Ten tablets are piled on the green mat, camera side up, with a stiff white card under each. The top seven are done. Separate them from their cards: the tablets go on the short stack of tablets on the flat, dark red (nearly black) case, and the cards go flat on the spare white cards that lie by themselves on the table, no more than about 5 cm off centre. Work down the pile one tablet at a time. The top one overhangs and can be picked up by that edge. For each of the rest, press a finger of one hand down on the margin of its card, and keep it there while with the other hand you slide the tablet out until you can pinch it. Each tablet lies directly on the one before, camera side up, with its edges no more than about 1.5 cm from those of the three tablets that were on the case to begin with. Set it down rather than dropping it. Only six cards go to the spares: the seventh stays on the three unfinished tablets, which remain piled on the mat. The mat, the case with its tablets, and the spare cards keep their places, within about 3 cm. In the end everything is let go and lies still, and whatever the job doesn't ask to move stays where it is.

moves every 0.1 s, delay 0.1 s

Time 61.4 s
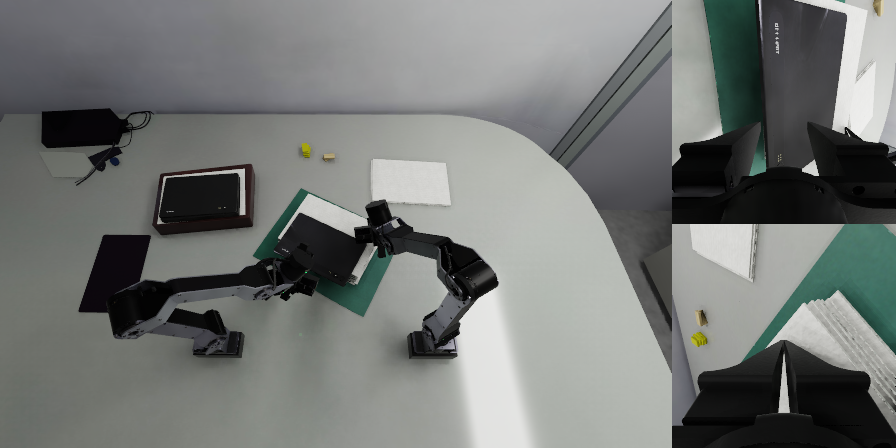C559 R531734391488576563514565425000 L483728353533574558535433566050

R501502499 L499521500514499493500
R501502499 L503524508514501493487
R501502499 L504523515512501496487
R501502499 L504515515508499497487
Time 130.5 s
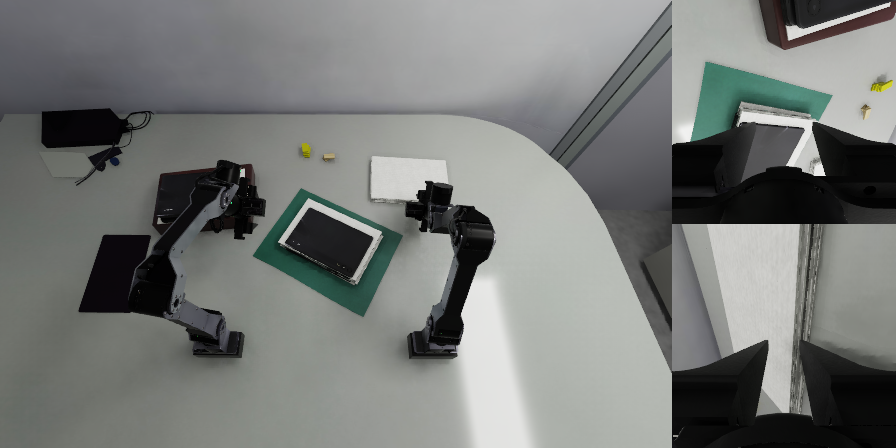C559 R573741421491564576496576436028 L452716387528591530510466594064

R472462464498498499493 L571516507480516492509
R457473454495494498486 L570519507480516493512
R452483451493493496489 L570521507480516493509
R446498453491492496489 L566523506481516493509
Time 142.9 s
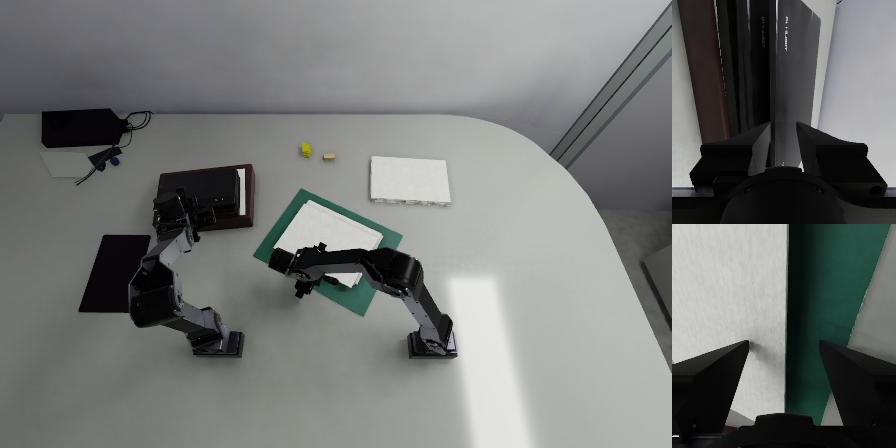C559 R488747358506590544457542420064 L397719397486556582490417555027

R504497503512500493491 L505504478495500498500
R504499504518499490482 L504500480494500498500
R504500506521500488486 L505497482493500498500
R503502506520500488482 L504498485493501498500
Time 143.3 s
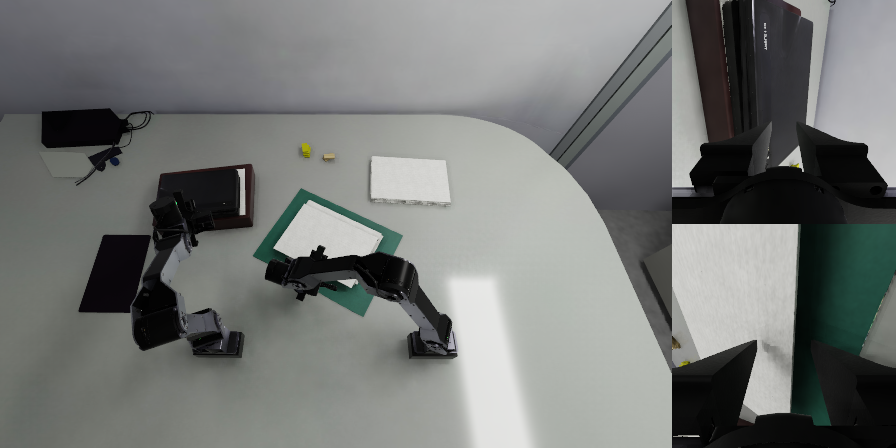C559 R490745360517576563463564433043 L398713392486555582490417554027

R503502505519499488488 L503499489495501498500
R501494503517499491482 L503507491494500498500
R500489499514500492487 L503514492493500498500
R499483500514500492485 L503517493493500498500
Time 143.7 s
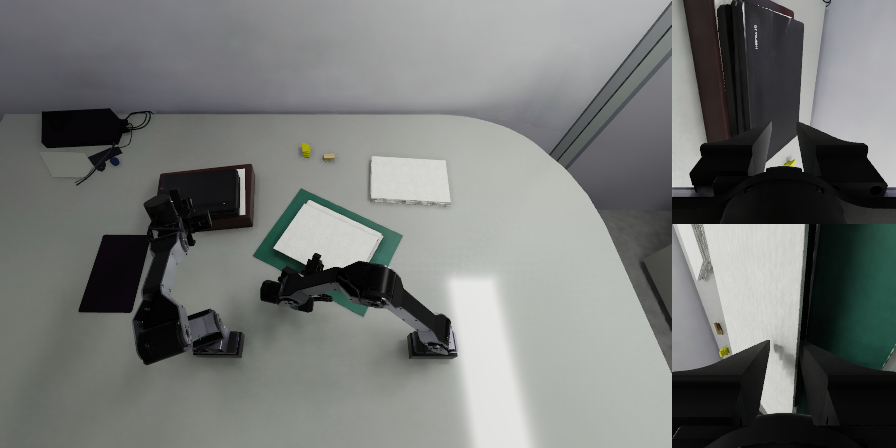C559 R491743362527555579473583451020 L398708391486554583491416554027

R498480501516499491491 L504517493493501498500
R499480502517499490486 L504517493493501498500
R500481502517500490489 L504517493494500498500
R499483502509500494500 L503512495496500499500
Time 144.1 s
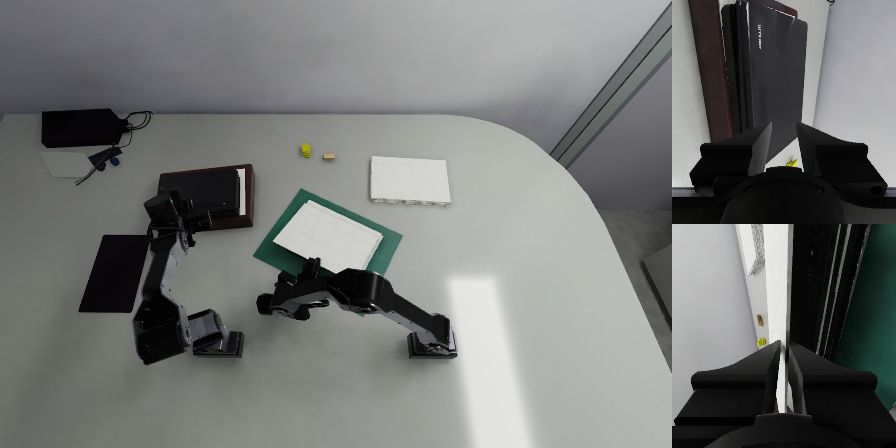C559 R491734362532530590484595474004 L398709390487556582490417555027

R498483502502499497500 L502508497497501499500
R499479502 L502506498
R499477502 L501504499
R500486501 L501502499
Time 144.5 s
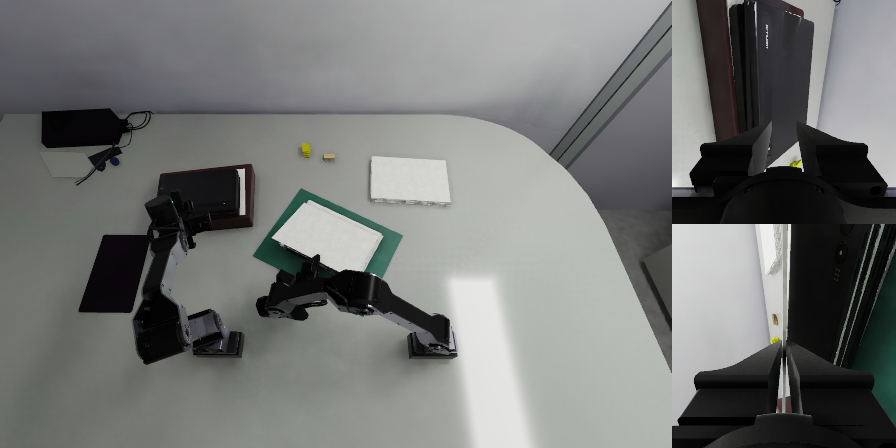C559 R491729362532528591487596475003 L398711390487558580490419557027

R500493502
R500497501
R500498501
R501498502
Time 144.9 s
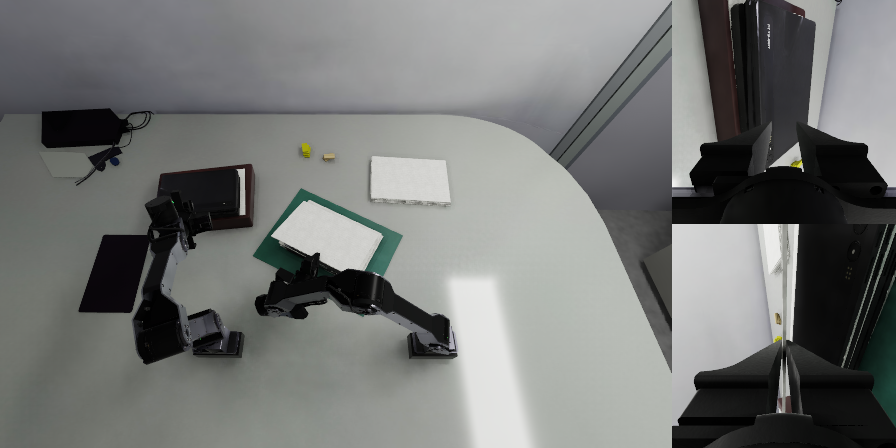C559 R491727362532528591487596475003 L398711389487558580490419557027

R500498502
R500498501
hold
hold
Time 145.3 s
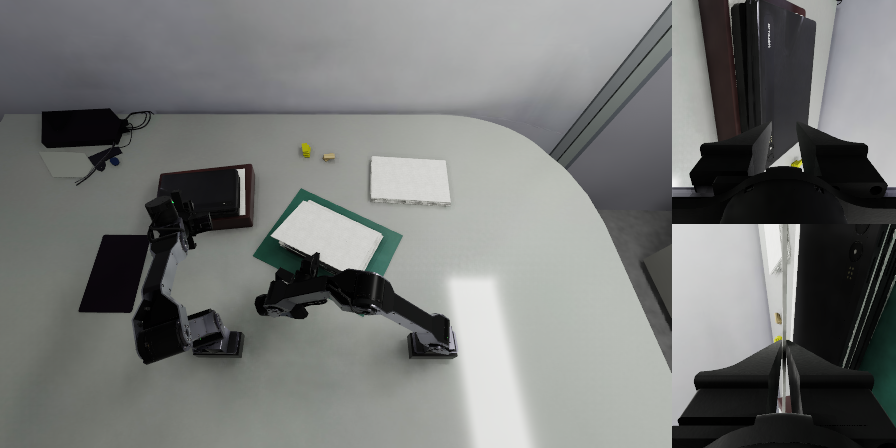C559 R491727362532528591487596475003 L398711389487558580490419557027

R509497502
R518495503500499500498
R528493508500498500498
R533493511499498500498
R535493513499498501498
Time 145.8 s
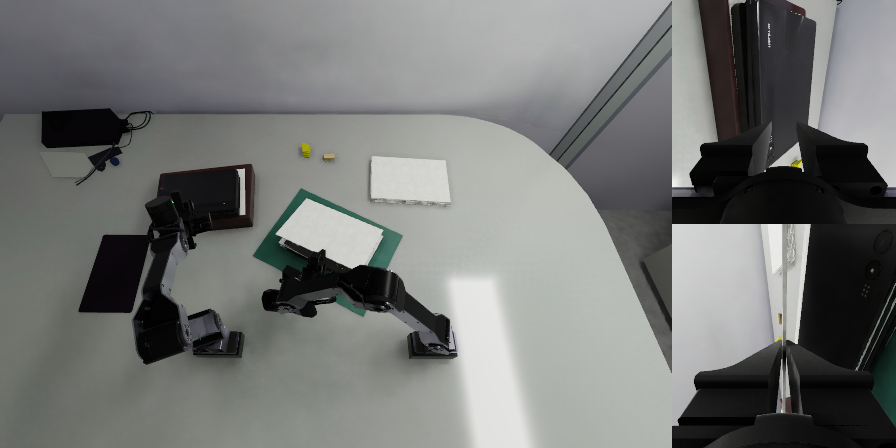C559 R498724365528528592489596474003 L398711389487558580490419557027

R533494514500498501498
R531496514500498502498
R530497515
R530498516500499502498
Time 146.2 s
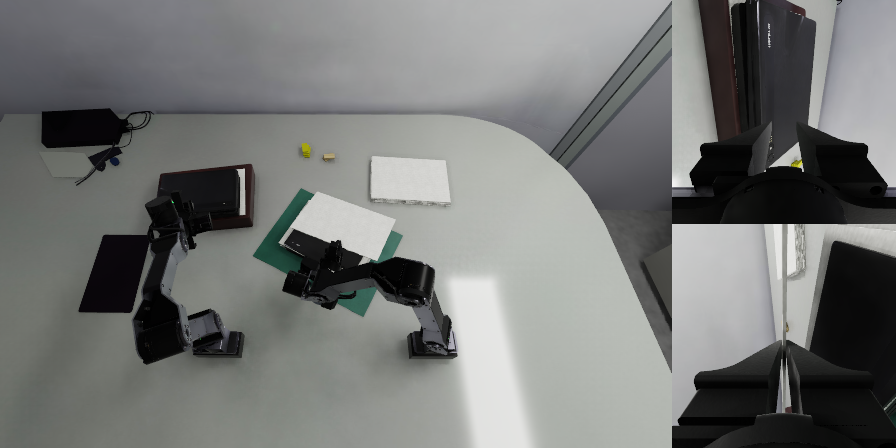C559 R509721371525528593490596474003 L398711389487558580490419557027

R529499516499498501498
R532499519499497501498
R533498521499497502498
R541498528499497503499
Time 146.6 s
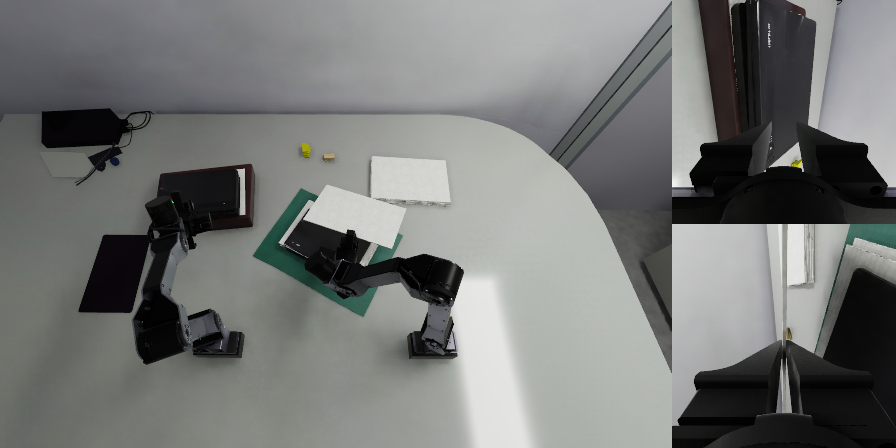C559 R520720380520530593491596472003 L398711389487558580490419557027

R546498534499496502498
R554498540500496502498
R556499543499495501498
R556500546499495501498
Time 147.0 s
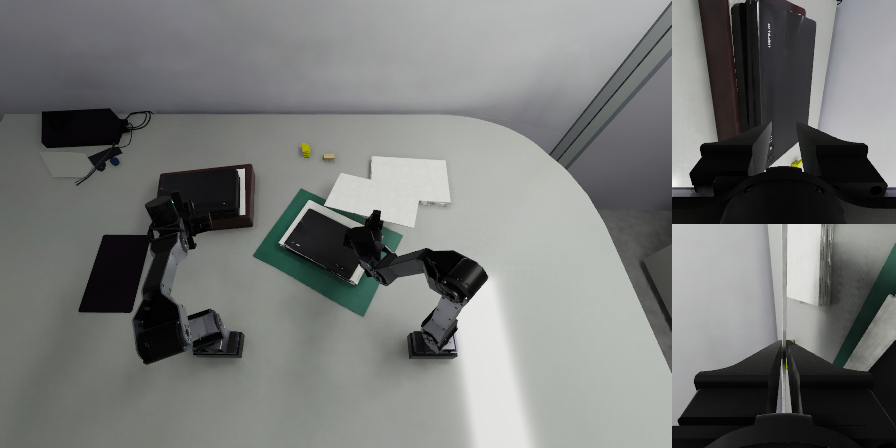C559 R538719396511532594493595468003 L398711389487558580490419557027

R554500547499495501498
R553504549499495501499
R552506551499494502498
R550511552499494501498
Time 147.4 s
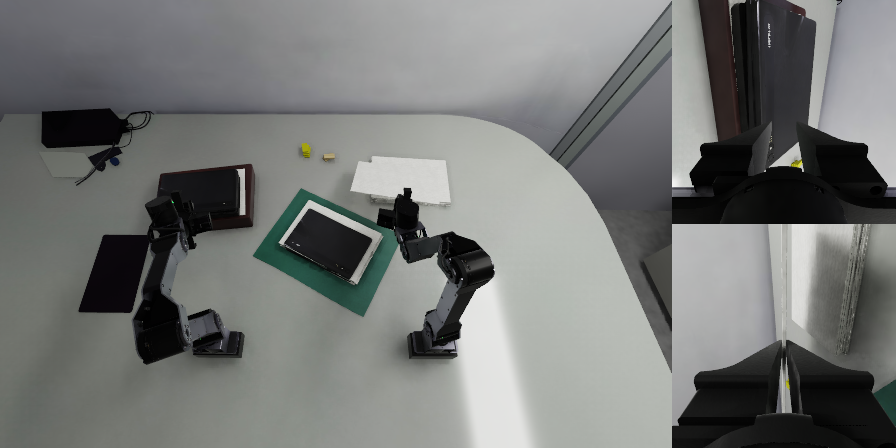C559 R558721415501535594495594465003 L398711389487558580490419557027

R548516551499494501498
R536525539499494501498
R525531528499495501498
R510526514497496501514
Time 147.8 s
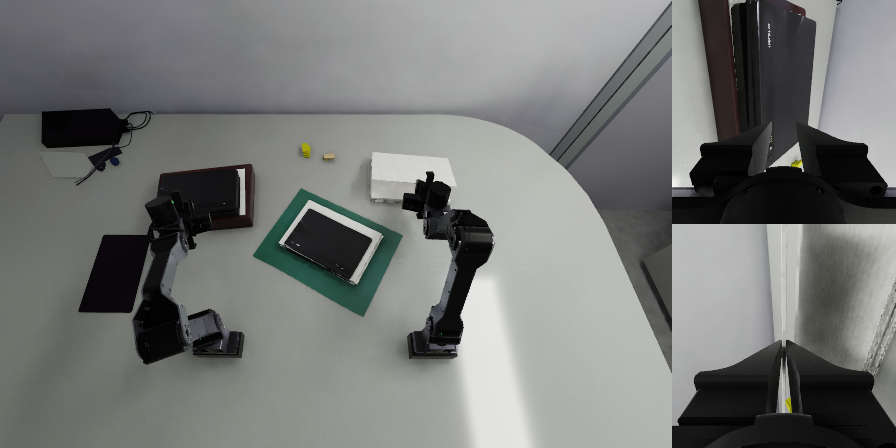C559 R573729430493536593497593463003 L398711389487558580490419557027

R503517504496498500508
R500512499492499500511
R500517496487500501506
R500519496485500502511 L510497499497502499505
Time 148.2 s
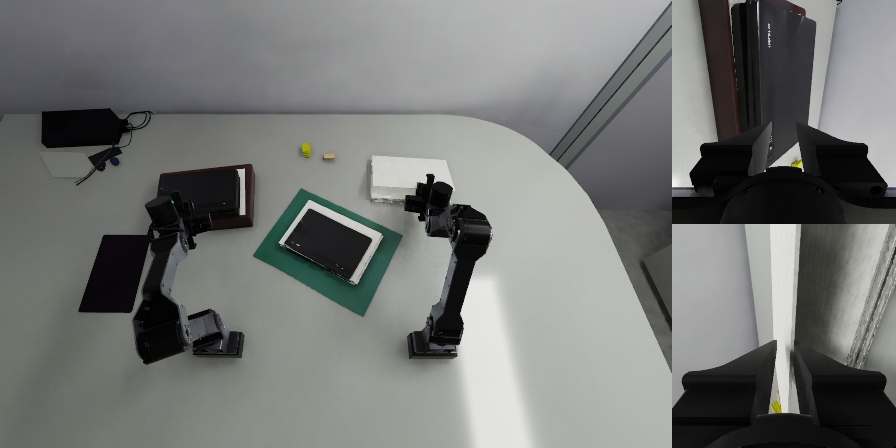C559 R573736430492545589497589455015 L398711389487558580490419557027

R500518497486499502508 L519494497494504498505
R500516498487500501507 L540491498490508496512
R501515499488500501500 L556487499487511495510
R500508496494499501500 L567492501484515493514
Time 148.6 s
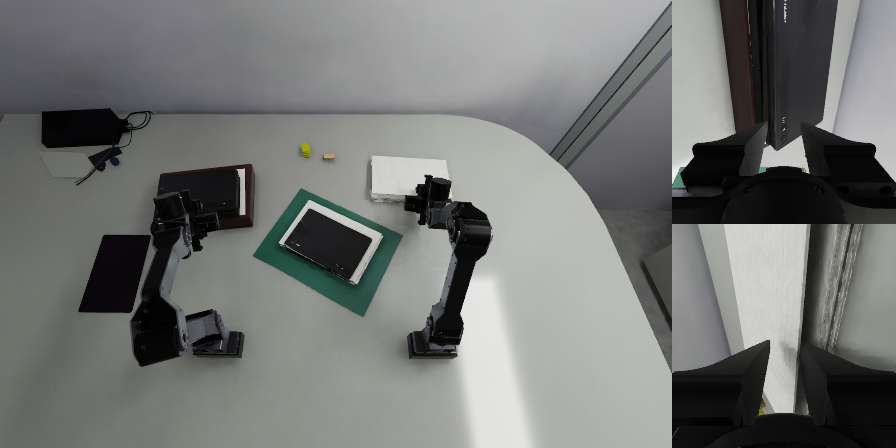C559 R573743429491561579496579439026 L408712387496570572490428569038

R499504491 L570497503482516493510
R500502484 L572505504480516493513
R499502479 L572507505480516492509
R497488481 L571511506480516492512
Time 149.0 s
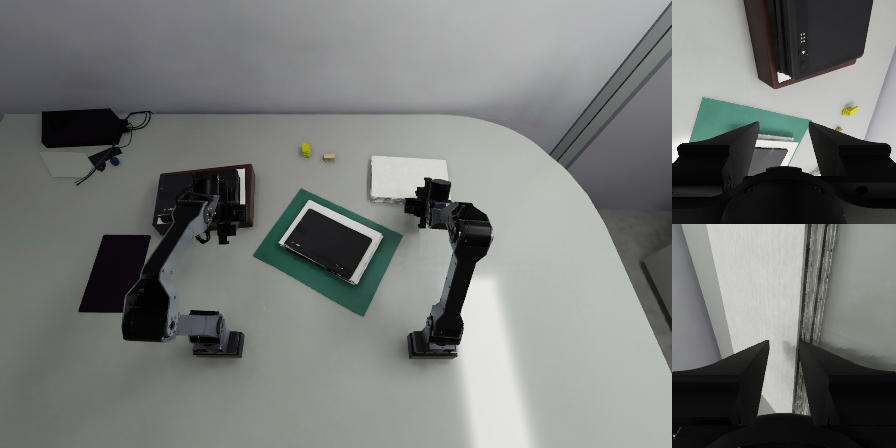C559 R573744424491564576496576436027 L438713387519587546502452588057

R495476482 L571513506480516492508
R484466473499499499493 L571516506480516493511
R473465463498498499493 L570518506480515493508
R458477454494494498486 L570521507480515493512
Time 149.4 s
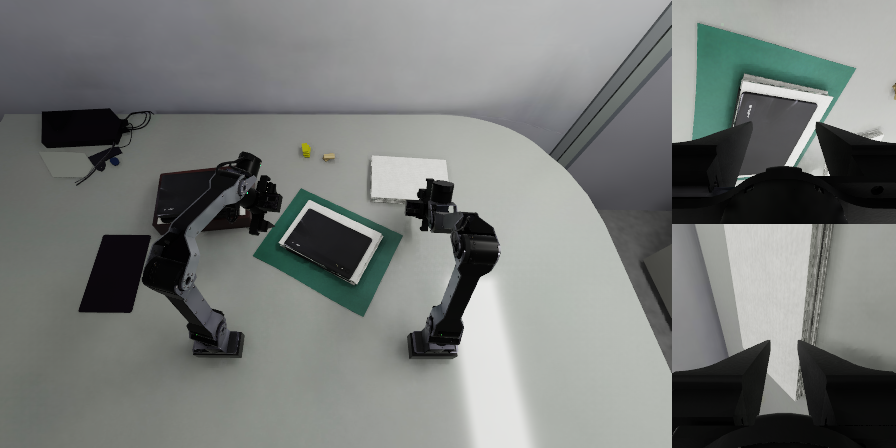C559 R570734417492564577497577436023 L461719388534592519516475596070

R453488451492493497490 L569524507480515493509
R447502454491492496491 L566526506481515493510
R445511459491492496495 L564528505482515493506
R446522469492493496493 L555528505485513494500
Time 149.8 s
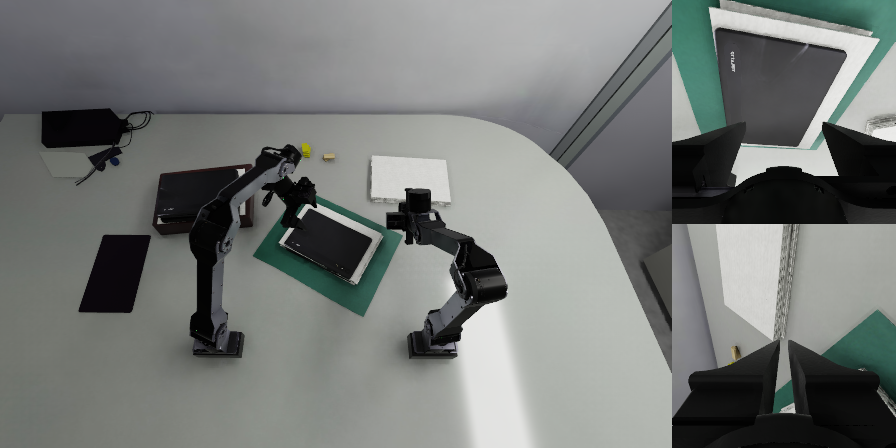C559 R548730398489572569508570429003 L489729390545587480535503594085

R448528476492493496500 L548527504488511495500
R459528486494495498500 L534522502492508497500
R469524493496497499500 L526517501495506497500
R485513499 L515509500498503498500
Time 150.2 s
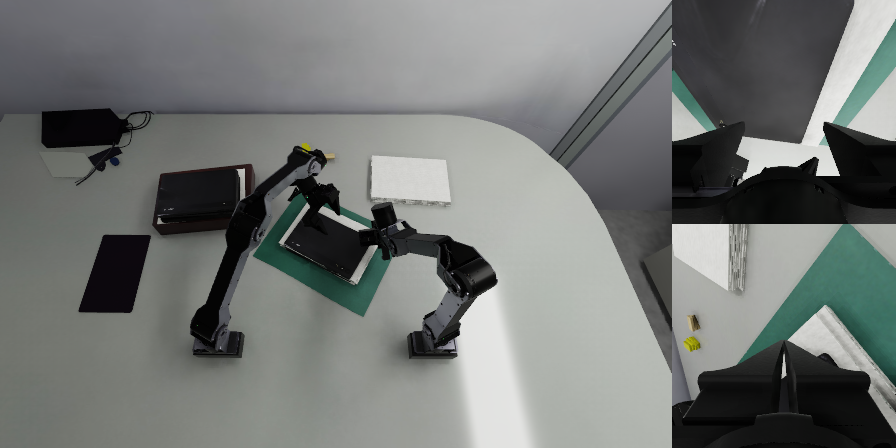C559 R533740391488578561515563423000 L502739391547580463545515588085

R492505500 L509502500
R498501501 L506498498
L505498498
L505498497
L505498497
L504499498
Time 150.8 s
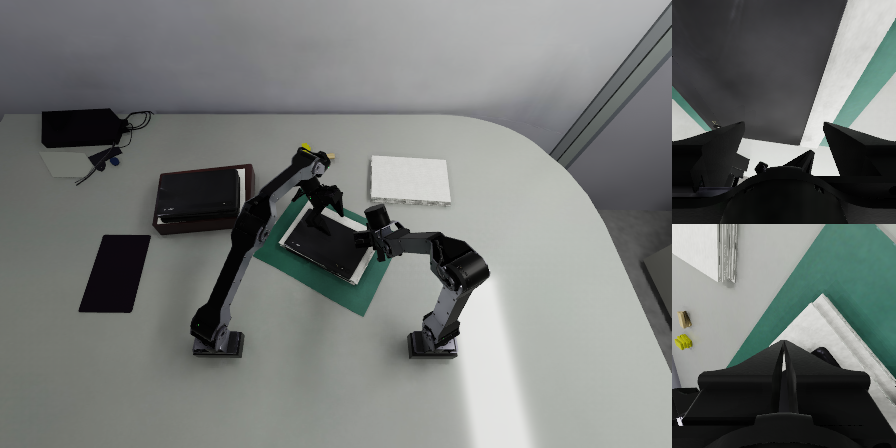C559 R531741391488578561516562423000 L503740391547580462546514588085

L502500500
L501500500
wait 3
R500509499 L499508500500501500500
R500518497500501500500 L498515500500502500500
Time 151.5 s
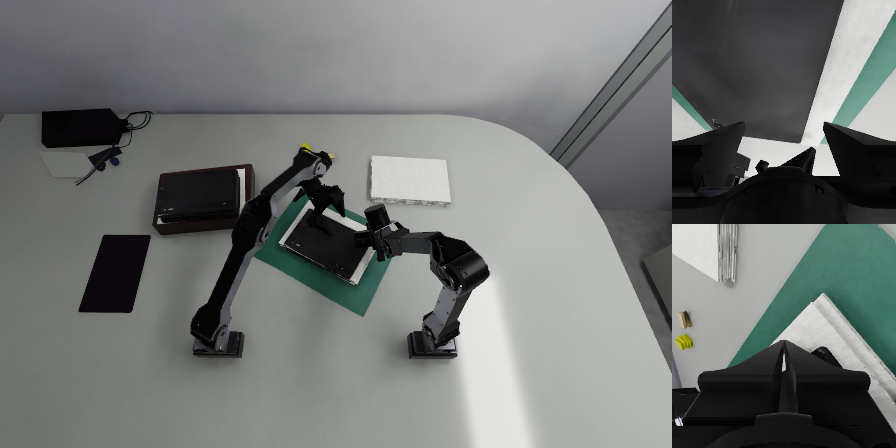C559 R531741391487578562515563424000 L504739390547580462547513587085

R501519496 L497514499
R503515495 L496513497
R503507498 L494507494
R503505497 L493503491
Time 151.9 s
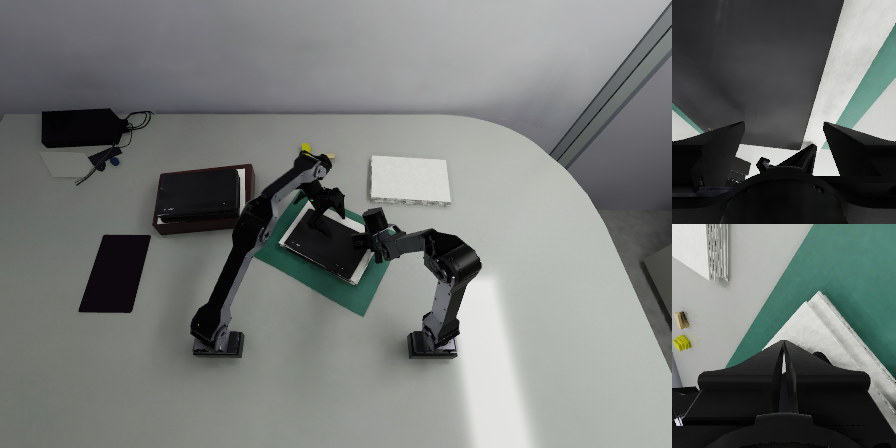C559 R530745392487577563514564425000 L504744390547580462548513587085

R503505496 L490500486499500501500
R503505496 L488498483
R503505496 L486500480498500501500
R503505496 L485500477496500502500
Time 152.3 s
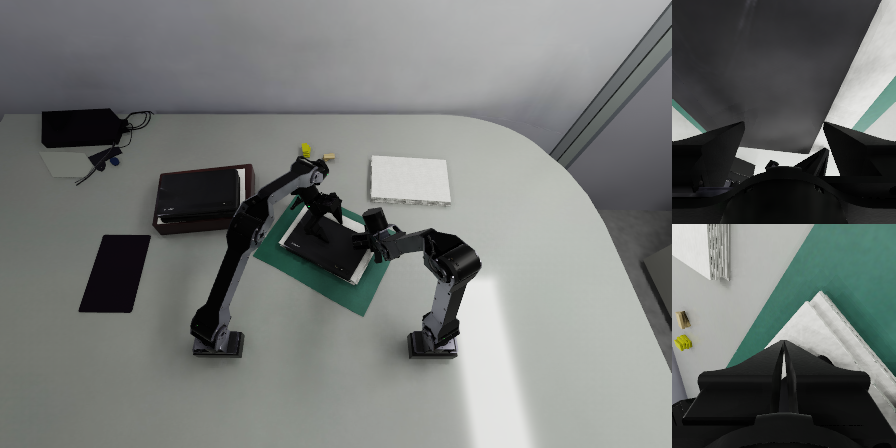C559 R530745392487576563514564425000 L501744385547580462548513587085

R503503497 L486501479497500502500
R503503497 L487501482498500502500
R502503497 L491501489
R503503497 L494501494
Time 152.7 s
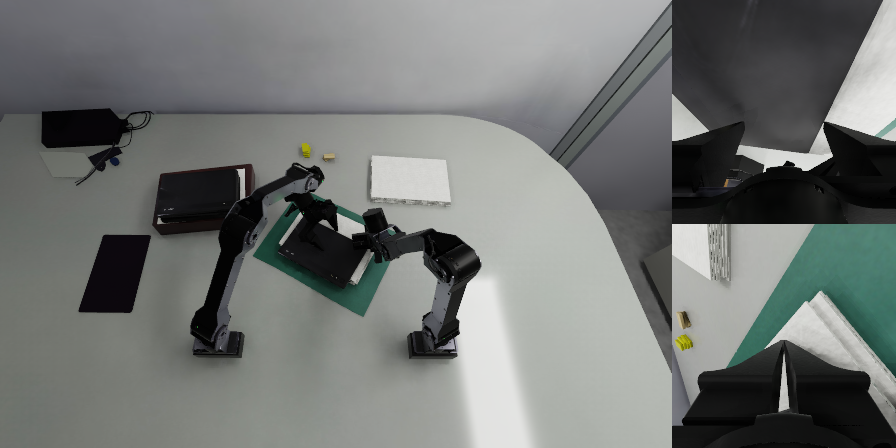C559 R530745392487576563514565425000 L498743379546580461548515586085

R502503497 L498493501
R502503497 L500484504
R502503498 L492480495511498502492
R502503498 L485481487524496502492
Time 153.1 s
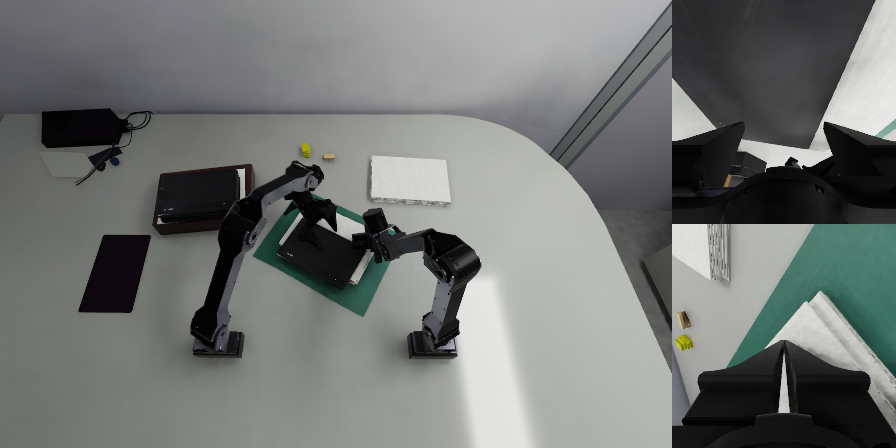C559 R530745392487576563514565425000 L497740380545582466547510588082

R502503498 L479482467531495503486
R501503498 L475488456534494504489
R501502498 L472496451537493505485
R501502498 L471499449539493505490
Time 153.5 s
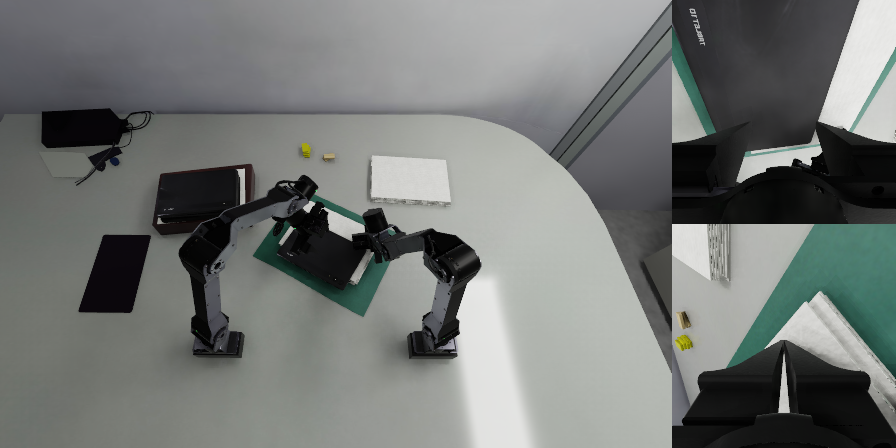C559 R530745392487576563514564425000 L491734370542591508541474587064

R501502498 L473507451539493504488
R501502498 L476514455536494503492
R501502498 L482519467525497503494
R501502498 L487521478514499503500
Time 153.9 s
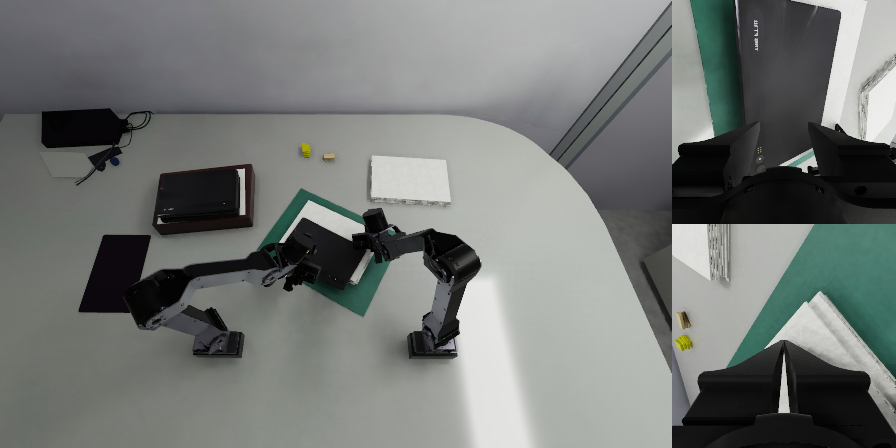C559 R530745392487576563514564425000 L483736356535578553536437569051

R501502498 L493512492507498502500
R502502498 L497506496
R502502498 L498503499
R501502498 L498502500
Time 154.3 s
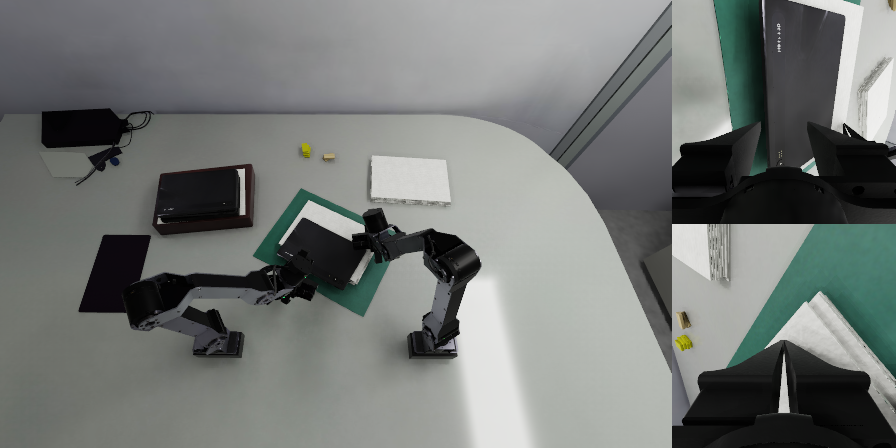C559 R530745392487576563514564425000 L483738355534574558536433565050

R501502498 L498502500
R501502498 L498502500
R501502498 L498502500
R501502498
R501502498
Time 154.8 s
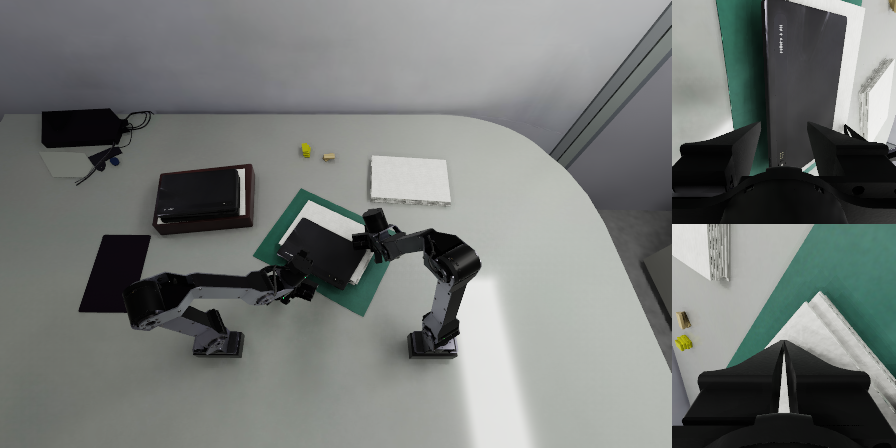C559 R530745392487576563514564425000 L482739354533574558536433565050

R501502498
R501502498 L500511502504501497500
R501502498 L500522503508501495500
R501502498 L501526509506501498492
R501502498 L506521515504501500492
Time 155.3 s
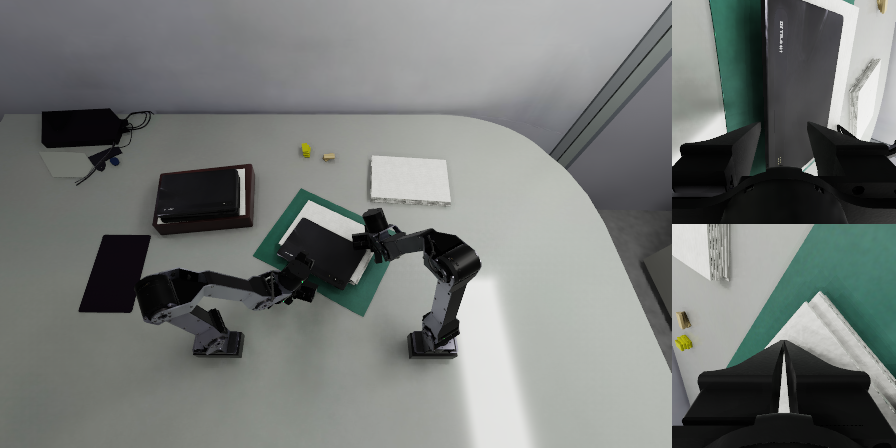C559 R530745392487576563514564425000 L484743356538568563532426560048

R501502498 L507511516504500499491
R502502498 L504506515504499498494
R502501498 L500497509508499496483
R501500498 L496491505511499494485
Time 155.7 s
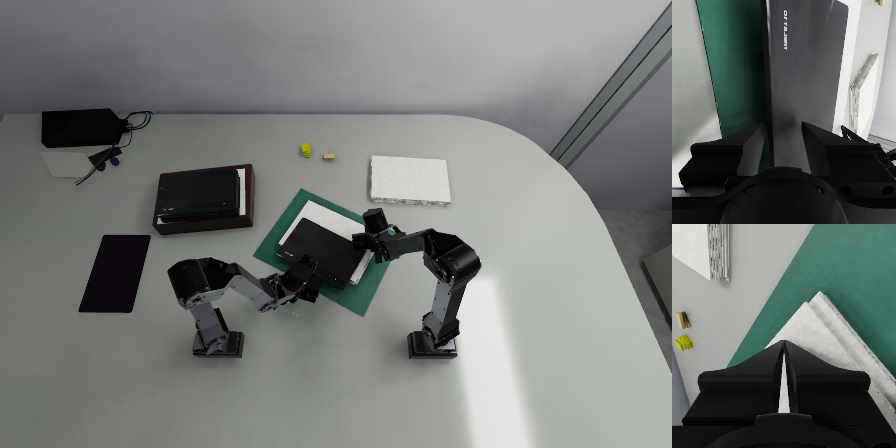C559 R530746392487577563514564425000 L487746361542561568530421553031

L495484502515499492481
L499478501518500490487
R500496500 L502478500517501490481
R500492500 L503479502516501490487
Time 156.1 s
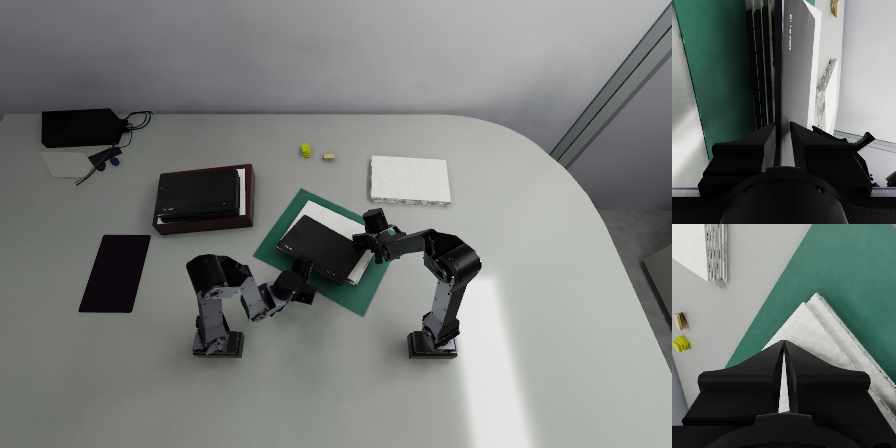C559 R531746391488577562515563424000 L486739362546539580519408534008

R501483501 L501486501509500495493
R501475504 L499493499502500499495
R499476509504500502500 L500484500501499500495
R495480513506500503500 L501475500501499499495
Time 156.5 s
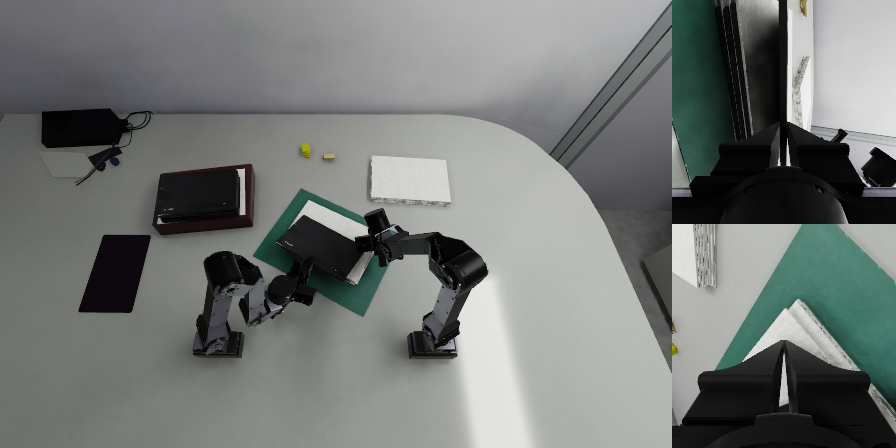C559 R533745387491581557516558420000 L486735362548531582516405527005

R494484513506500503500 L501463501502498498495
R494485512506500503500 L502454502503497496495
R493485512506500503500 L503444505504495493495
R493485512506499503500 L503439507504494493495
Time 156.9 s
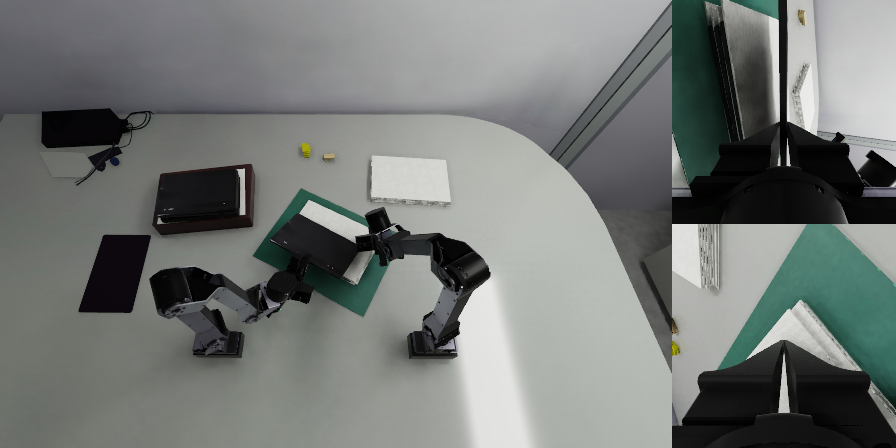C559 R533743388490581558516559421000 L483726361542536583520407530005

R495489509504499503500 L488438512505490493495
R497493506503500502500 L475437517505487493495
R499496504 L455448525505485493495
R499498502 L439460533505483494495
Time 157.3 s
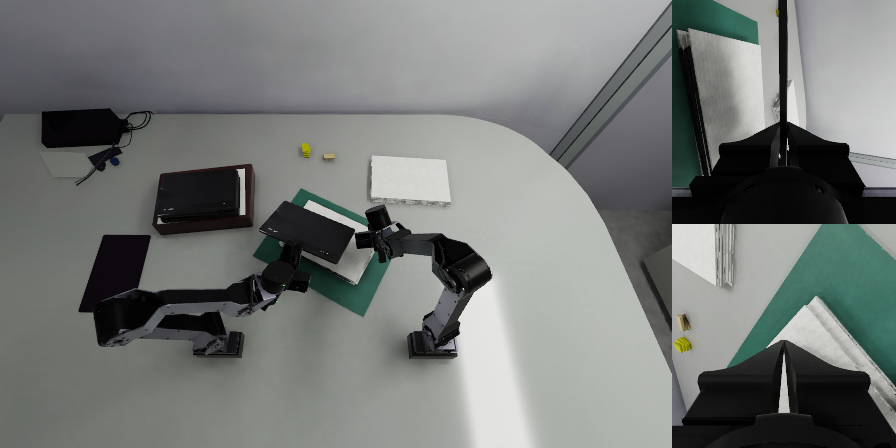C559 R532741389489579561515562423000 L477711364534534588515406530005

R507490495500498500514 L431473534504483496495
R516482488499495500511 L430483532504484497495
R522476477498492500525 L429486531505485497495
R523478467497489499518 L429488530505486497495
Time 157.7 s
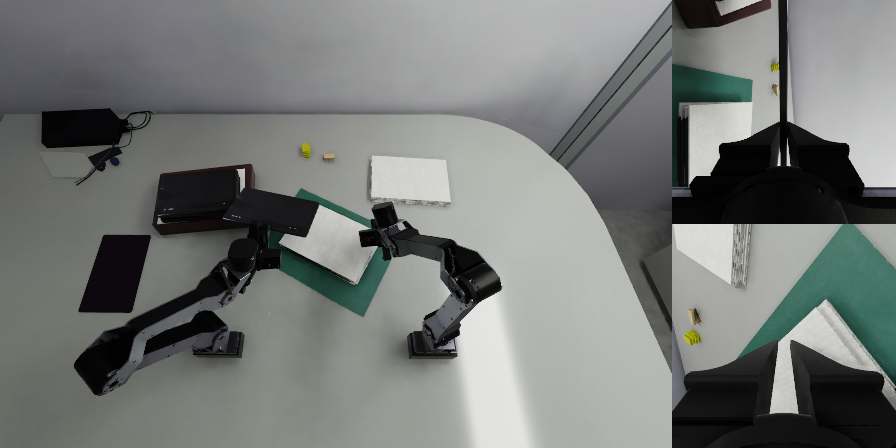C559 R536734387484578560520562425019 L449707377515534593507406533005

R516482458497487499527 L429488531506487498495
R511486453497487499519 L428488532507487499495
R503494448497487499525 L427492532506486500495
R498498446497489499517 L427493532506487500495
